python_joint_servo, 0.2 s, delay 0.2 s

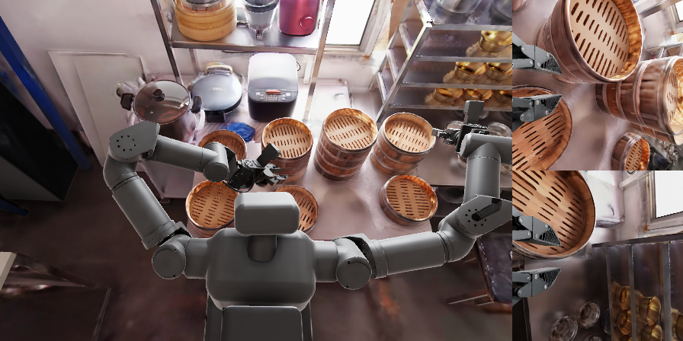R joints 47 -102 -54 -62 -83 49 18, 555 -687 231, 70 -9 -71, -11 -99 2, 36. L joints 55 144 57 -135 124 11 32, 379 -65 165, 42 -58 -70, -80 -60 1, 35. Camera -188 1 1162, 50 3 -86, 4 -100 0
right.servo_j([0.819, -1.777, -0.946, -1.075, -1.443, 0.854, 0.318])
right.gripper.move(0.036)
left.servo_j([0.966, 2.513, 0.988, -2.357, 2.156, 0.197, 0.562])
left.gripper.move(0.035)

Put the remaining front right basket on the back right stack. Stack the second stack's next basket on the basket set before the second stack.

right.servo_j([0.627, -1.464, -1.044, -1.395, -1.199, 1.069, 0.322])
left.servo_j([0.847, 2.493, 1.098, -2.219, 2.306, 0.380, 0.483])
left.gripper.move(0.036)
